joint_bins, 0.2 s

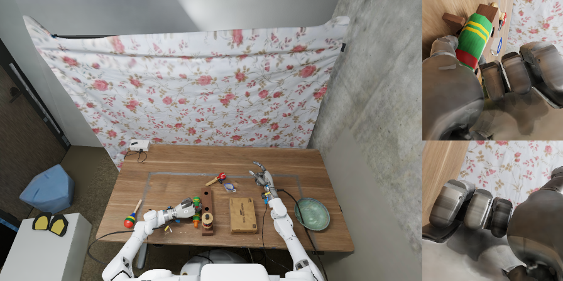R joints -48 -30 -18 -80 35 14 -1, 667 -183 210, 44 89 10, -84 37 39, 95, tips -72 -111 233, -72 -223 232, -29 -144 135, -8 -146 131, 11 -151 124. L joints 46 52 35 -82 108 -11 55, 513 153 39, 77 -23 -60, 17 -82 55, 36, tips -68 145 223, -72 195 225, -32 151 125, -12 153 123, 9 160 116. Camera -103 62 1332, 67 0 -75, 0 -100 0

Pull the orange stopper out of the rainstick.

116 126 126 108 121 127 115 231 129 125 129 130 132 129 128 128 128 128 128 128 128 128 128 131 136 124 115 121 122 122 0 128 128 128 128 128 128 128 128 128 128 128 128 128 128 128
